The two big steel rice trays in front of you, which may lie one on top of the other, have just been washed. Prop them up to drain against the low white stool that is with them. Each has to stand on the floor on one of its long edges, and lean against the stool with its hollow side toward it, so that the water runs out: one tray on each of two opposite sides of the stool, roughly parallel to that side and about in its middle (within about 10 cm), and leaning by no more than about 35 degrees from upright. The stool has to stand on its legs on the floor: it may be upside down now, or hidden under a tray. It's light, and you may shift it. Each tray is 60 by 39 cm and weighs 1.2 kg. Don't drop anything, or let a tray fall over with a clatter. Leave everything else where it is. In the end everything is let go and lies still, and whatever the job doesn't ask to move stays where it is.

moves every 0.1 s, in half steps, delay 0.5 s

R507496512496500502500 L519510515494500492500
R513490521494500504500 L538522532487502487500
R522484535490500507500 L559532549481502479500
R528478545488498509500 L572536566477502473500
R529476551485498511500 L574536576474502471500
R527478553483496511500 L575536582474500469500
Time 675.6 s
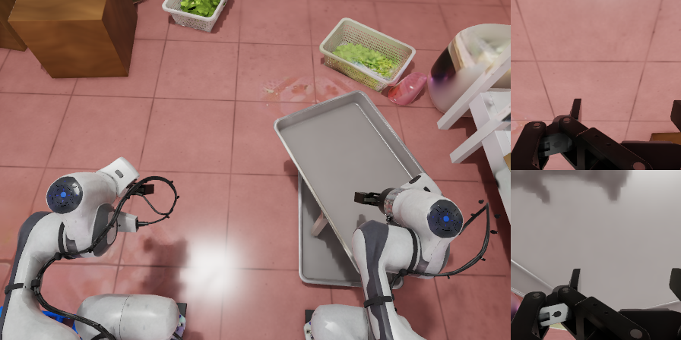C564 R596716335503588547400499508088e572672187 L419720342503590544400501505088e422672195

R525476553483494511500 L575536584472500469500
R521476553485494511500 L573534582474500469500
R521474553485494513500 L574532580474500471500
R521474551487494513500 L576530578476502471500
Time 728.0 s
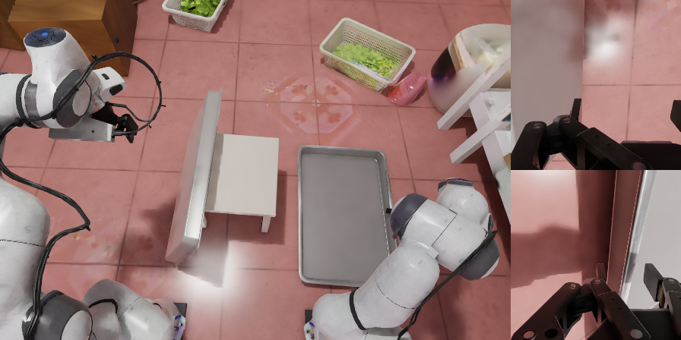C564 R649806354448577537418443504044e609669294 L412690363500600500400500505088e411648247

R498496498
R498496498
R498496498
hold
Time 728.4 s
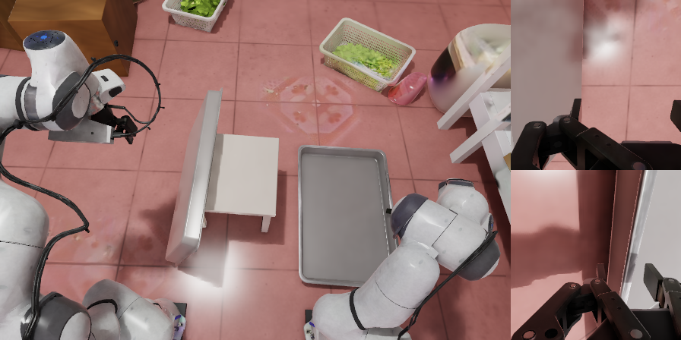C564 R649806354448577537418443504044e609669294 L412691362500600500400501504088e411648246

hold
hold
hold
hold
hold
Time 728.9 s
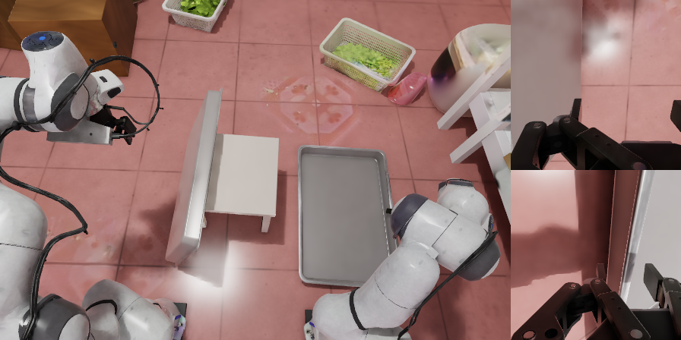C564 R649806354448577537418443505044e609669294 L411691362500600500400500505088e411648246

R500502500498500500460
R500502500498500500460
R500502500500500500460
R500502500500498498473
R500502500500498500485
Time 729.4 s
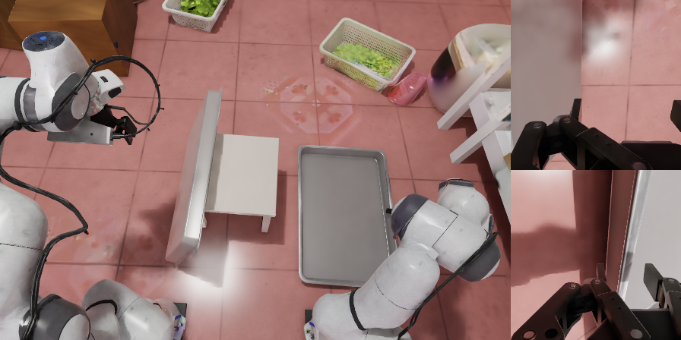C564 R649806354448577537418442505044e609669294 L411690362500600500400500505088e411648246

R500502500500498500485
R500502500500498500485
hold
hold
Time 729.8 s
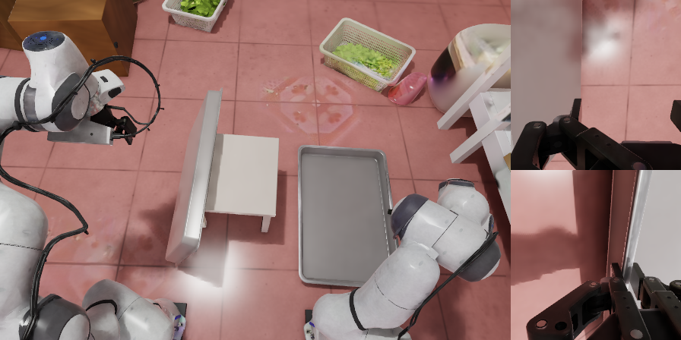C564 R649806354448577537418442505015e609669294 L411690362500600500400500505088e411648246

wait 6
R498484502500500498490
R494466502
R486428503500500494490
R480390503500500492490
R468358506501504490490
R458338506503506488490
R448332505505508488490
R440334505507510490490
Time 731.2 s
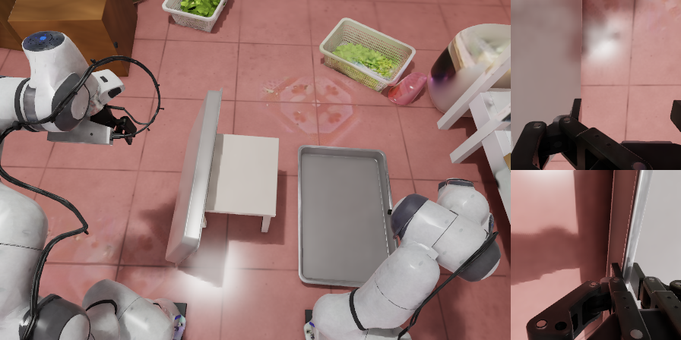C564 R649805353448577536418443504015e608668293 L411690362500600500400500505088e411648246

R432342504507510490490
R426350504508510492490
R420358504508510492490
R414362505508510492490
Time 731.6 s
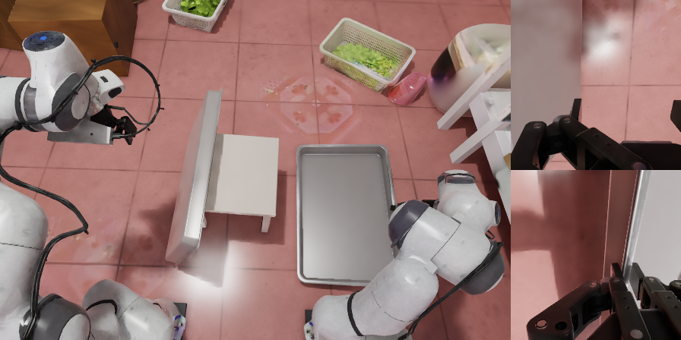C564 R646791354451581532415447503014e602660285 L411691362500600500400500505088e411648246

R408368505508508492490
R400370505508508494490
R390374506508508494490
R386380506508508494490
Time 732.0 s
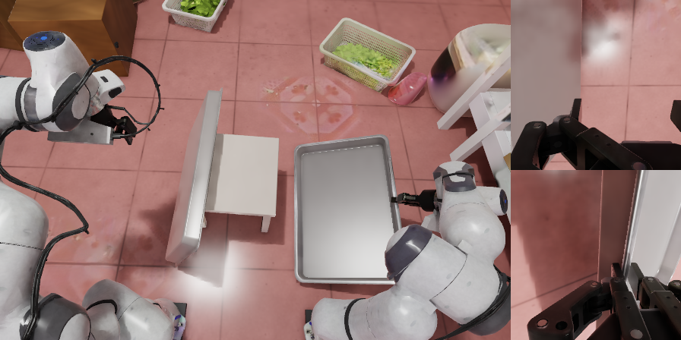C564 R638772354456584532412452503013e593650267 L411691362500600500400500505088e411648246

R380390506508508494490
R376396507508508494490
R380410506508508496490
R384422506508506496491
